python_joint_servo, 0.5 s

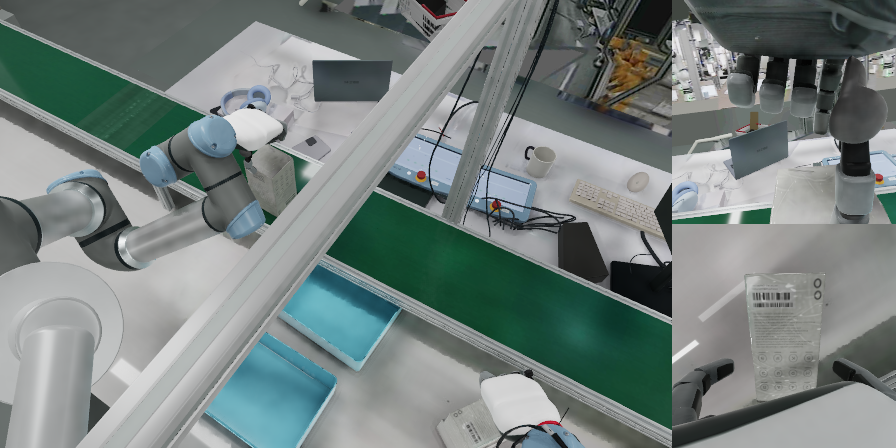R joints 41 -66 138 -253 -89 -124, 430 -246 222, 0 -1 -100, 55 84 -1, 99, tips -28 60 215, -29 180 214, -33 93 138, -54 91 136, -77 93 132. L joints -70 -126 -126 83 88 94, 623 512 394, 19 -1 -98, 98 -2 19, 100, tips 5 68 206, 4 189 204, 21 107 131, 41 110 127, 63 116 119. Camera 19 -113 1278, 48 33 -82, 56 -83 0
right.servo_j([0.708, -1.152, 2.410, -4.408, -1.552, -2.165])
right.gripper.move(0.099)
right.move_thumb(-0.028, 0.060, 0.215)
right.move_index(-0.029, 0.180, 0.214)
right.move_middle(-0.033, 0.093, 0.138)
right.move_ring(-0.054, 0.091, 0.136)
right.move_little(-0.077, 0.093, 0.132)
left.servo_j([-1.222, -2.198, -2.193, 1.457, 1.530, 1.643])
left.gripper.move(0.100)
left.move_thumb(0.005, 0.068, 0.206)
left.move_index(0.004, 0.189, 0.204)
left.move_middle(0.021, 0.107, 0.131)
left.move_ring(0.041, 0.110, 0.127)
left.move_little(0.063, 0.116, 0.119)

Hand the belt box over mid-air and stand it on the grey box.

right.gripper.move(0.106)
right.move_thumb(-0.028, 0.061, 0.215)
left.servo_j([-1.184, -2.160, -2.195, 1.422, 1.496, 1.637])
left.gripper.move(0.106)
left.move_index(0.004, 0.188, 0.204)
left.move_middle(0.021, 0.107, 0.130)
